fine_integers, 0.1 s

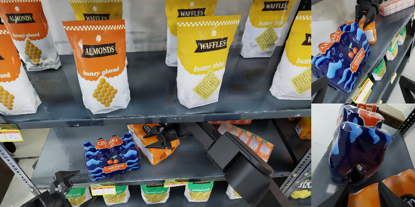R 560 59 124, 2 90 -44, 93 14 34, 40. L 351 260 178, 68 -64 -34, -73 -62 -29, 99. Camera -14 29 869, 73 -1 -68, -4 -100 -2
55957,5868,12370,-12879,-18612,-11806,3983,35081,26012,17836,20518,-12219,16319,9893

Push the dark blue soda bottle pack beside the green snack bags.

55939,6352,12478,-12850,-18733,-11785,4020,34297,25275,17720,20967,-10994,16933,10000
